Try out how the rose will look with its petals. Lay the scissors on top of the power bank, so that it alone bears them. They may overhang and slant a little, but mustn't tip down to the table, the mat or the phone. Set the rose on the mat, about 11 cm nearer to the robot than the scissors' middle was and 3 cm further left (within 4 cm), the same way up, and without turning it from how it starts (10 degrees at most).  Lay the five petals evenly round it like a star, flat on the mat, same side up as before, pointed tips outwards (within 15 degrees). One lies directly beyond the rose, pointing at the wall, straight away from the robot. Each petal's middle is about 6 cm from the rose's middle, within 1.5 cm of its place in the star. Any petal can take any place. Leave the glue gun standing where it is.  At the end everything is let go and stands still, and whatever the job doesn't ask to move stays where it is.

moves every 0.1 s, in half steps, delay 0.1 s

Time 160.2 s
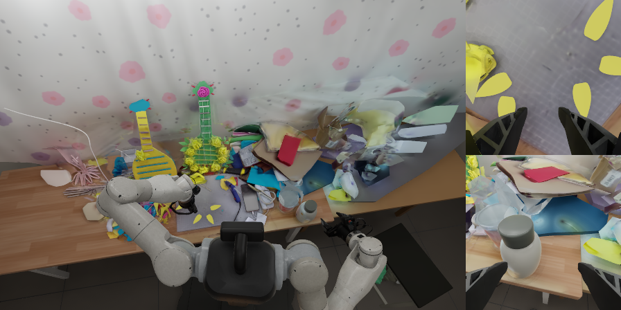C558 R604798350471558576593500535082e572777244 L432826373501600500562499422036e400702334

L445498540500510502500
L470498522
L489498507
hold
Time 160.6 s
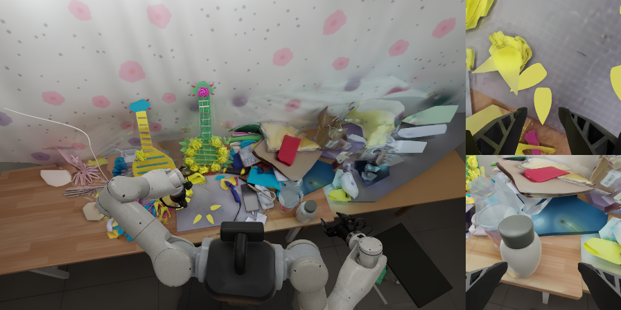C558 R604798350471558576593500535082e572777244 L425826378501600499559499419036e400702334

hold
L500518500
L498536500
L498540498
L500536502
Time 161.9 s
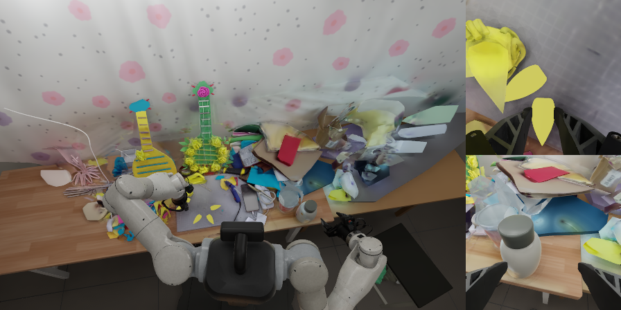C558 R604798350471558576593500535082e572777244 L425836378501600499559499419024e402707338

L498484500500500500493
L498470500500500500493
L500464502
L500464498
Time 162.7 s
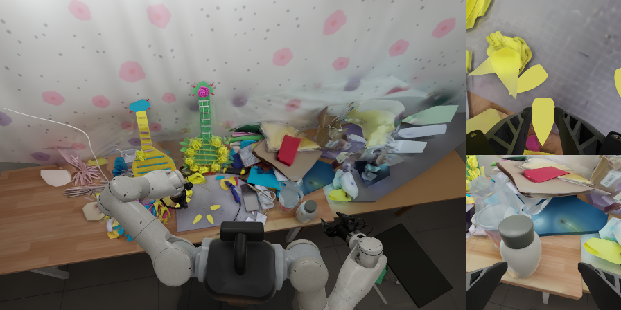C558 R604798350471558576593500535082e572777244 L425828378501600500559500419024e401702335

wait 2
L508502497500510502490
L520502495500522500490
L537500492498544498490
L541500493498562500490
L544500495500570500490
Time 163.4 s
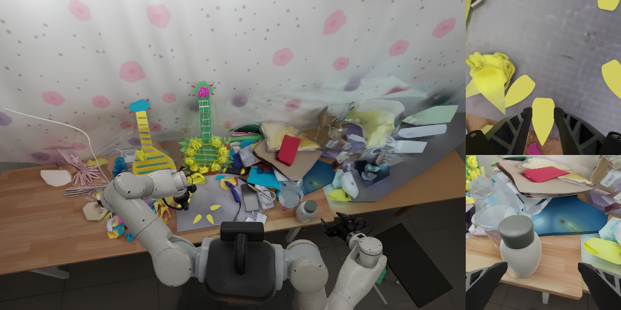C558 R604798350471558576593500535082e572777244 L431829378500600500530499405024e405700338

L543500493500574500490e529488518
L545506491500572500490e527496518
L549510491500568498490
L537526490498544500490
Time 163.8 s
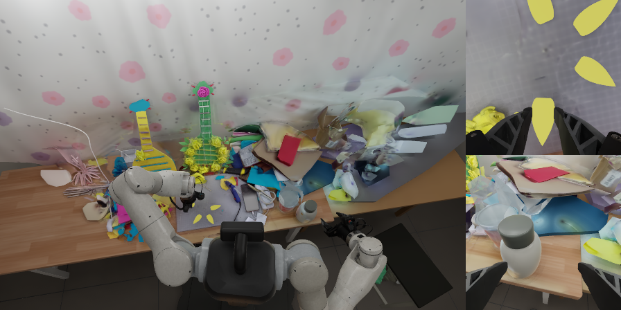C558 R604798350471558576593500535082e572777244 L441830377500600500476500403024e412699343

L522540494498518500490
L512532499500506500490
L504516502
L502506502500502498514
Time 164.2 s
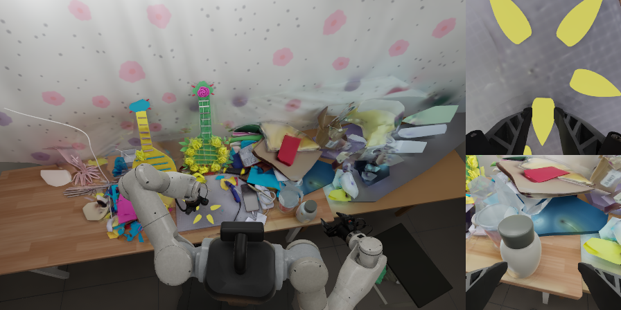C558 R604798350471558576593500535082e572777244 L443836376499600499469499405024e416702347

L502502502500502498514
L502500502500500500509
hold
hold
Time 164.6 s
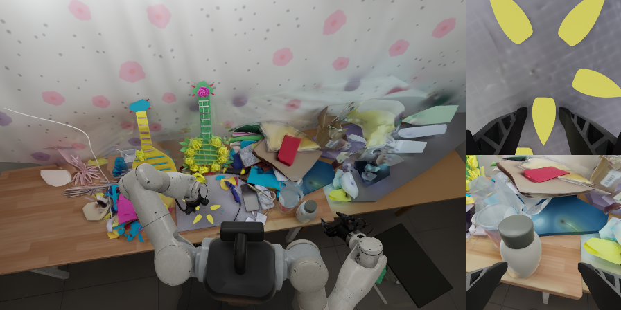C558 R604798350471558576593500535082e572777244 L443836376500600499468499405036e416701346

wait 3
L498478504500494500500
L495456508500490500500
L484448535502468500500
L470454556500448500500
L461470575502442500528
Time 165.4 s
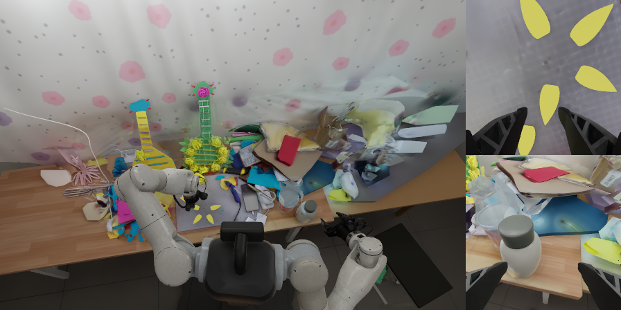C558 R604798350471558576593500535082e572777244 L441828380500600498486498401036e414699344

L456486583504440500528e482530501
L463496566502456500515e488532505
L472496552502472500500
L486498527500488500500
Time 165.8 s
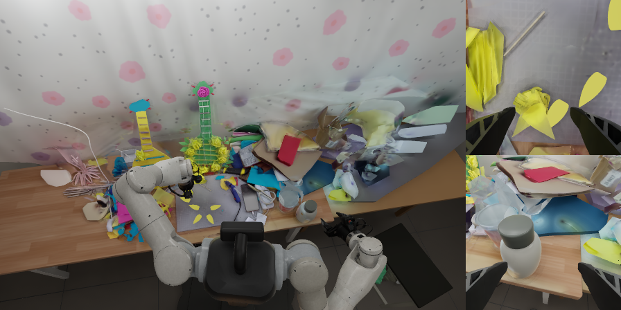C558 R604798350471558576593500535082e572777244 L433825395501600499524499403063e411703344

L495500510
L500500500
hold
hold
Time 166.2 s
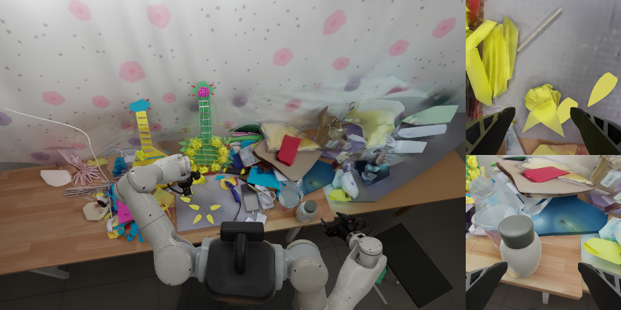C558 R604798350471558576593500535082e572777244 L432825396500600499525499403063e412704345

L500514500500506500500
L500530500500512500500
L498542498500508500500
L496546500
L496534500
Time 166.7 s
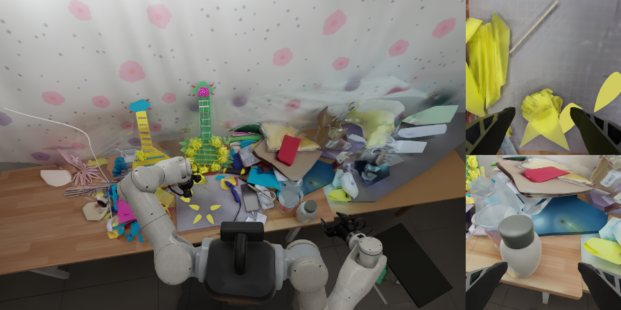C558 R604798350471558576593500535082e572777244 L432831396501600499520499402063e413707347

L500520500
L500508502502500500466
L502502500500500500466
L502500500500500500479
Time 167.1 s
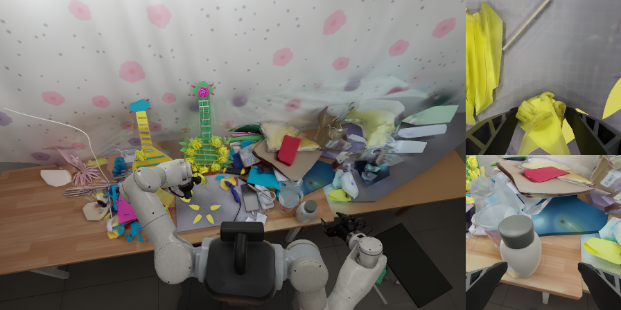C558 R604798350471558576593500535082e572777244 L432835396500600499520499402038e413710348

L500500502500500500492
L500500502500500500492
L500500500500500500492
L500488500
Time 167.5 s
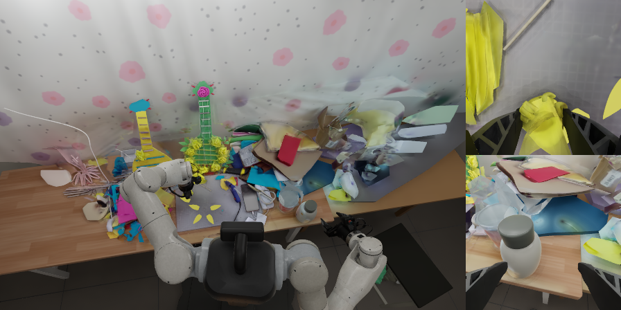C558 R604798350471558576593500535082e572777244 L432835396500600500520499402038e413709347

L500476500
L498468500
L496470498
L496482500
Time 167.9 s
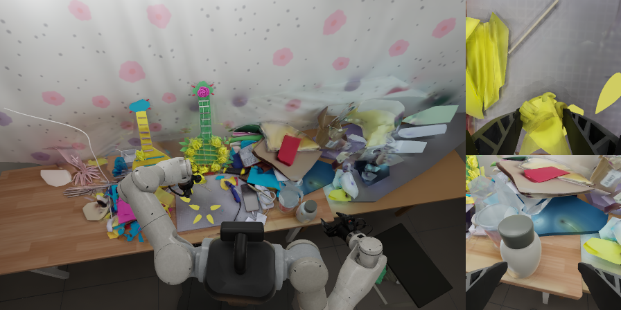C558 R604798350471558576593500535082e572777244 L433829396501600499520499402038e413707346

L496496500
L496502498
L496500498
L496500498
L496500498
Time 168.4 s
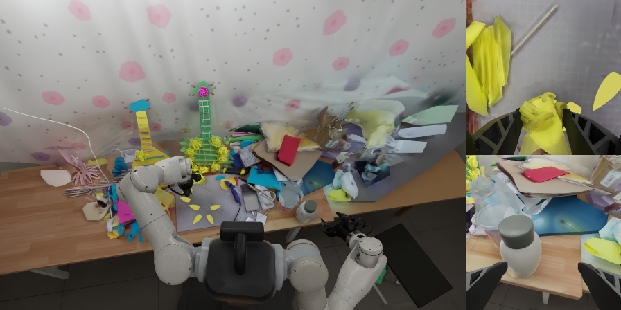C558 R604798350471558576593500535082e572777244 L433829396501600499520499402038e412706346

hold
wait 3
L513500485
L528500470
L556500444
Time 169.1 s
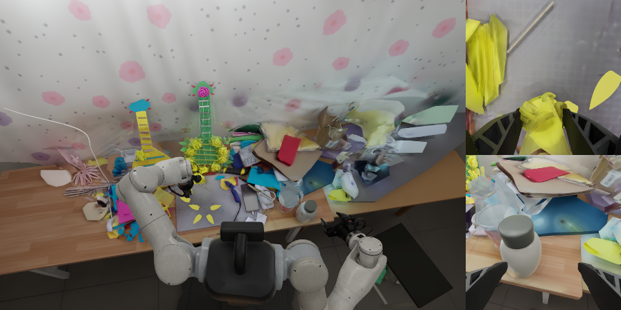C558 R604798350471558576593500535082e572777244 L434829393500600499520499402038e412705345

L575500427
L586500414
L586500412
L565518434
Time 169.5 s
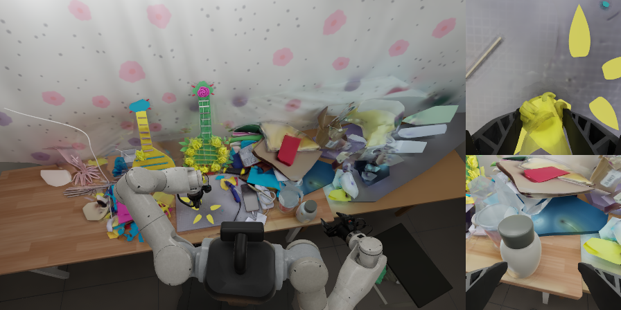C558 R604798350471558576593500535082e572777244 L450829377500600500521500402038e411705345

L541538457
L517532481
L507518492
L502508502500500500521
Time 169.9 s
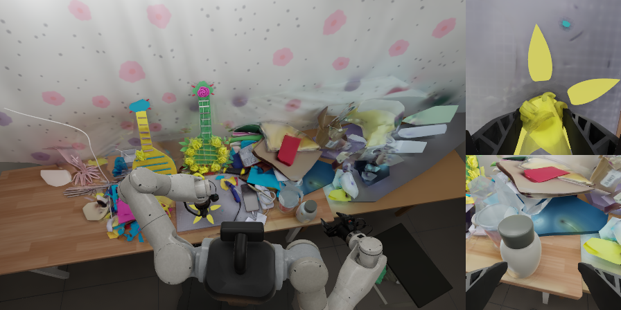C558 R604798350471558576593500535082e572777244 L454834372500600499520499402038e413708347

L504502502500500500521e516490507
L504500502500500500513e518486507
hold
hold
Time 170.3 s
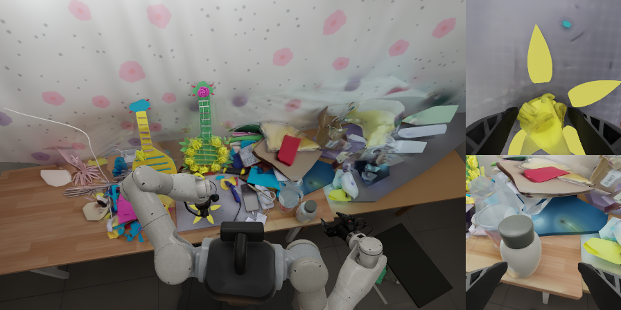C558 R604798350471558576593500535082e572777244 L455835372500600499520499402057e414707347

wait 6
L500480500
L498460502
L471454514500510500500
L446458526500520500500
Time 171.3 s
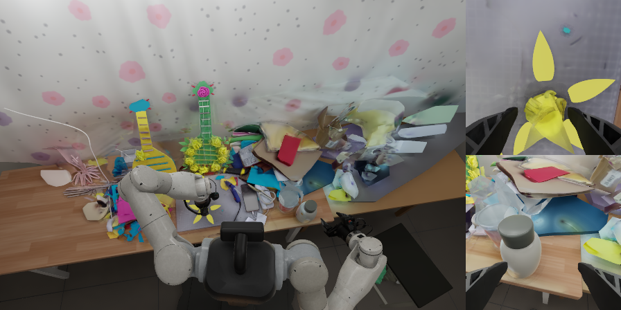C558 R604798350471558576593500535082e572777244 L453828373500600499516499401057e413703345

L431476539502534500479
L427494543502548500479
L425504539500548502489
L429502539500546502500
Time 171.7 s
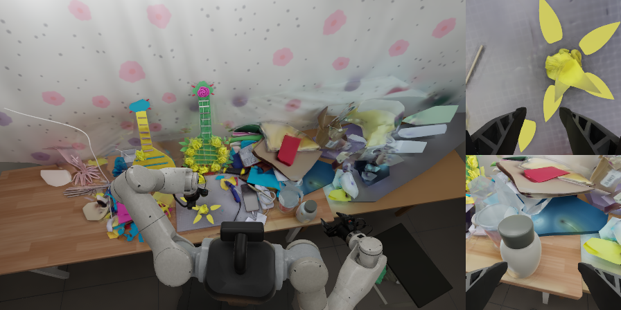C558 R604798350471558576593500535082e572777244 L439826381501600499484500401037e412697342

L442502532500530502500
L454500525500516502500e486510495
L475502512500508502500e486510495
L494502504
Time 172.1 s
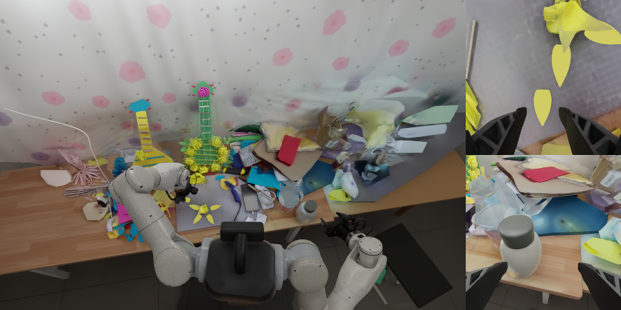C558 R604798350471558576593500535082e572777244 L430826386500600499468499405037e411698342

hold
hold
hold
L498520498
L500538498
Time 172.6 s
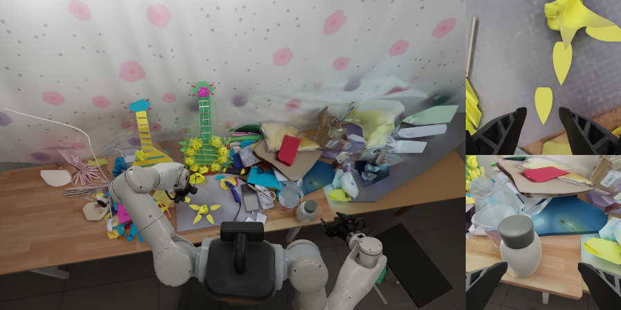C558 R604798350471558576593500535082e572777244 L430828387500600500468500405037e411699343

L500540498
L500534502
L498524502
L498516500
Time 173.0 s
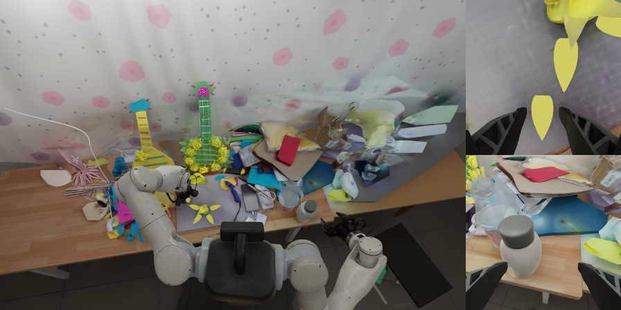C558 R604798350471558576593500535082e572777244 L430835386500600499468499405037e412704345

L500510502
L502508502
L502504502500498500479
L502502500500498498479
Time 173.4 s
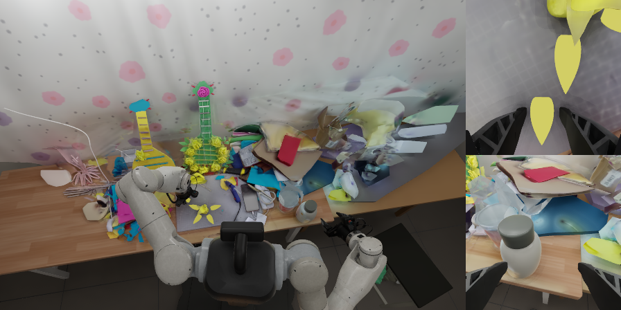C558 R604798350471558576593500535082e572777244 L430836386499600499469499405029e412705346

L502502500502500498487
L502500502502500498493
L502484500500500500493
L500470500500500500493
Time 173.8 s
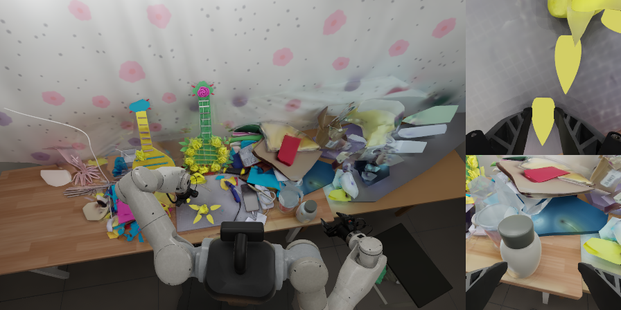C558 R604798350471558576593500535082e572777244 L430835386500600499469499405024e412704345

L498464502
L498464498
L500478498
L500494498
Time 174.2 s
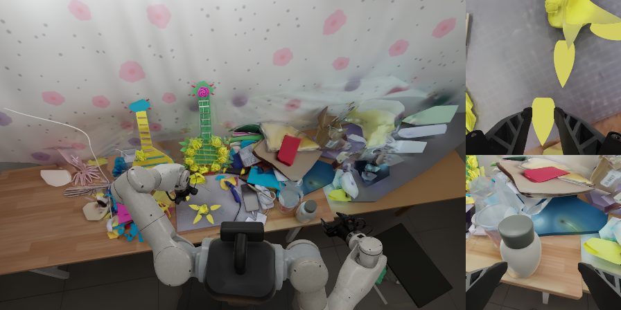C558 R604798350471558576593500535082e572777244 L430828387500600500468500405024e411700343

L498502496
L498502496
hold
hold
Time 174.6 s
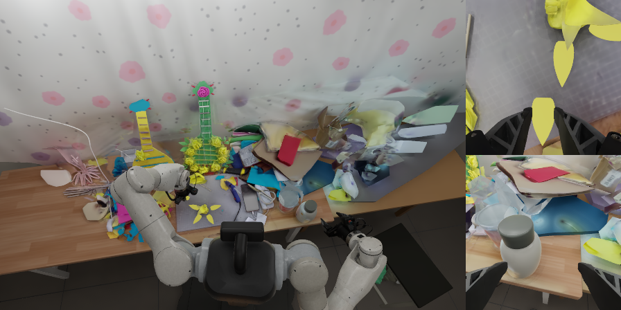C558 R604798350471558576593500535082e572777244 L430828386500600499469499405024e411700343

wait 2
L512500499500512500490
L524500500500524500490
L538500499500546500490
L548500497500564498490
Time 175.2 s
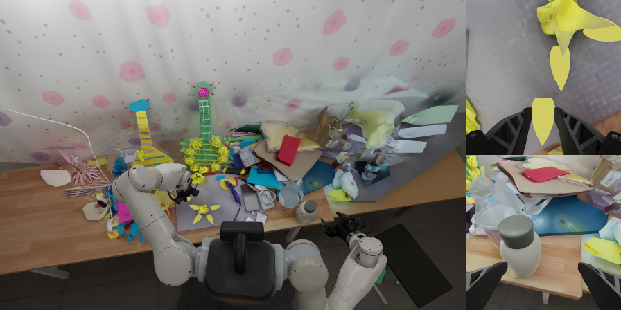C558 R604798350471558576593500535082e572777244 L434829386499600499451499413024e414699344

L550500495500572498490
L546500495500576500490
L546500495500576500490e519500509
L544498495500576500490e513504509
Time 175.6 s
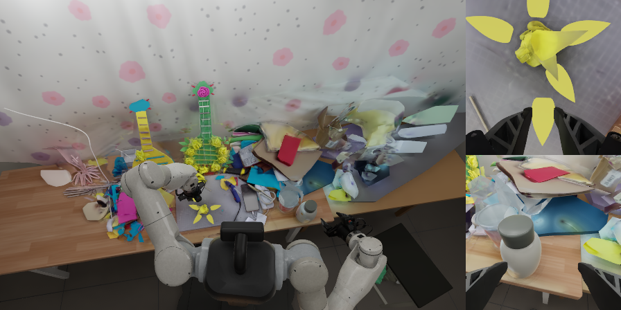C558 R604798350471558576593500535082e572777244 L444829385499600500412499453024e421698348

L553504494498574500490
L556508496498572500490
L542524499500546498490
L526538500500520500490
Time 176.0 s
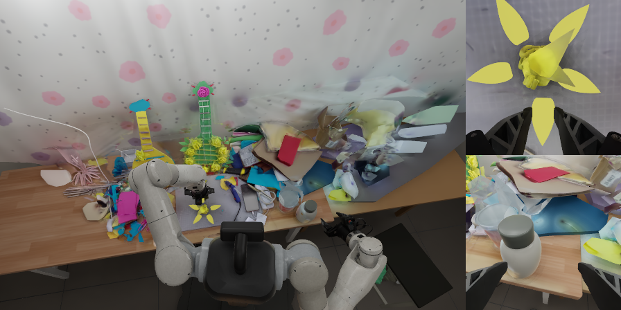C558 R604798350471558576593500535082e572777244 L454831384500600500400500498024e426699350

L512532499500508500490
L508518503e500518506
L502508504502500500514
L502502502500500500514
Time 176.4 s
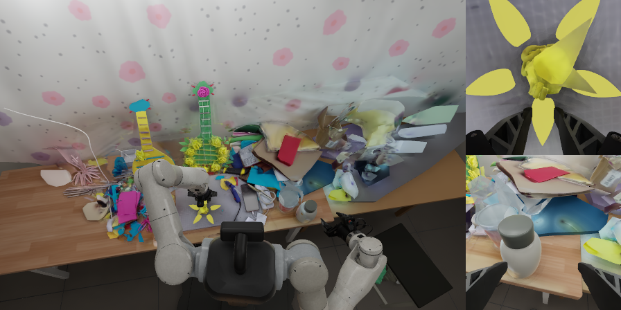C558 R604798350471558576593500535082e572777244 L455836384499600500400499502025e427703352

L502498502500502500509
hold
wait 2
L502474502
L502448502
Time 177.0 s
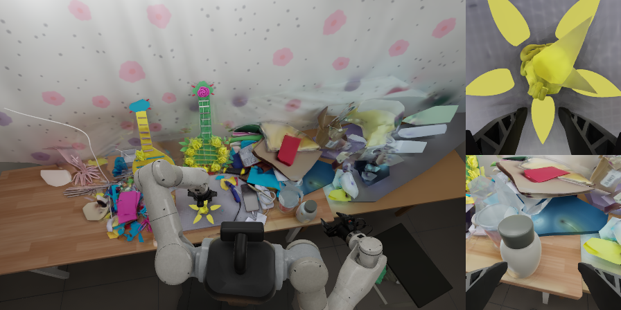C558 R604798350471558576593500535082e572777244 L455834384499600499400499503036e427700351

L496410502
L492384495
L465384488502500500540
L440396476500500500540e427442419
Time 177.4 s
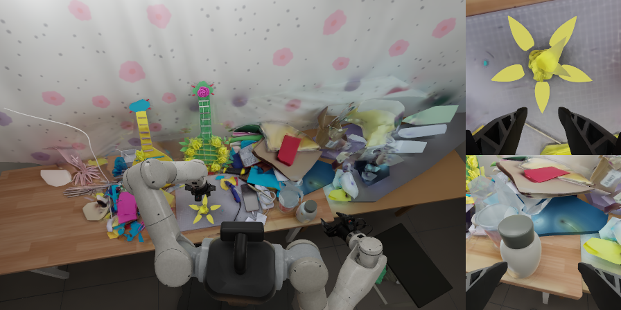C558 R604798350471558576593500535082e572777244 L452812383500600500400500503050e421688342

L442426476500498500532e433468429
L459450485500498500513
L477478488
L492494497
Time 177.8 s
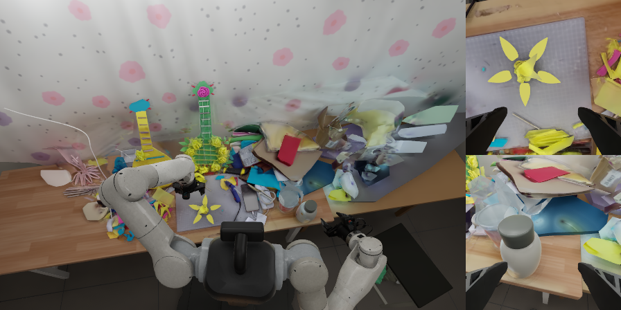C558 R604798350471558576593500535082e572777244 L443801380499600500400499502081e412682332

L496502498
L496500500
hold
hold
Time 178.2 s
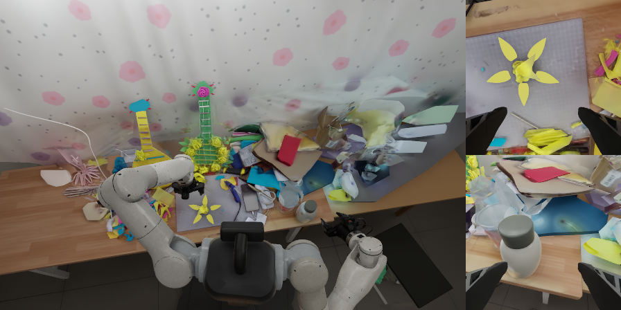C558 R604798350471558576593500535082e572777244 L443801380499600499400499502081e412681331

hold
hold
hold
hold
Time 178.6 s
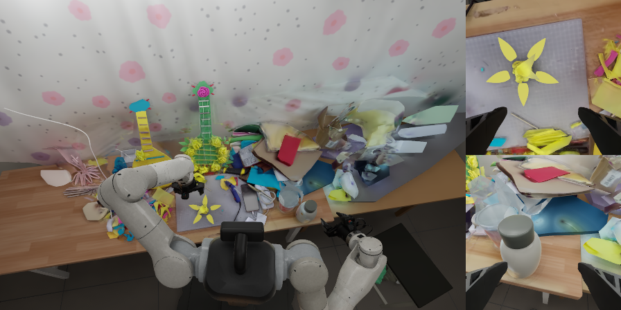C558 R604798350471558576593500535082e572777244 L443801380499600499400499502081e412681331

hold
hold
hold
hold
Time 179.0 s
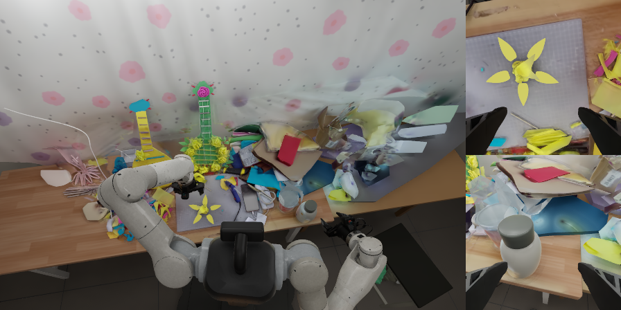C558 R604798350471558576593500535082e572777244 L443801380499600499400499502081e412681331

hold
hold
hold
hold
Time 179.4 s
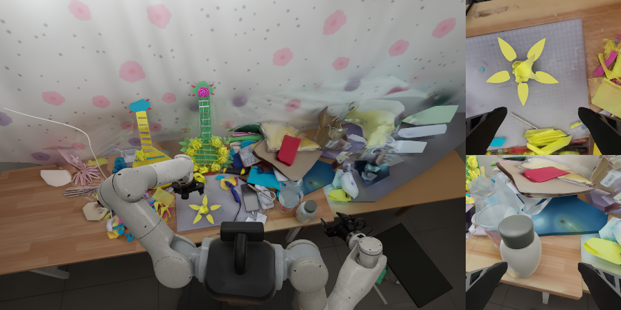C558 R604798350471558576593500535082e572777244 L443801380499600499400499502081e412681331

done
